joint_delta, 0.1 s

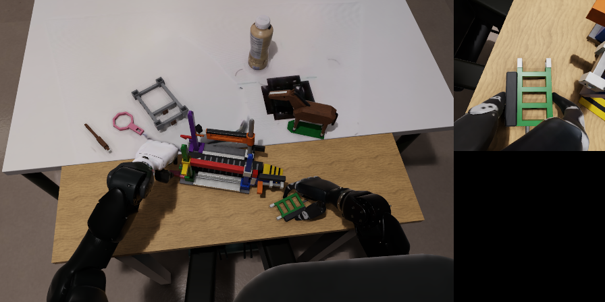R joints -19 -24 14 -17 -41 19 63, 372 -122 9, -19 46 -87, 93 36 -1, 54, tips -1 81 174, -2 150 179, -14 100 120, -32 100 120, -50 102 118. L joints -37 29 -23 -4 52 11 -60, 482 174 54, -4 -18 -98, 97 -24 0, 27, tips -1 99 164, -5 143 174, 7 102 116, 26 106 115, 44 111 111. Camera 117 64 872, 44 -3 -90, -8 -100 0

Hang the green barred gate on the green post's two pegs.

R493498498482498518520456r500500500 L500500500500500500500505t500500500i500500500
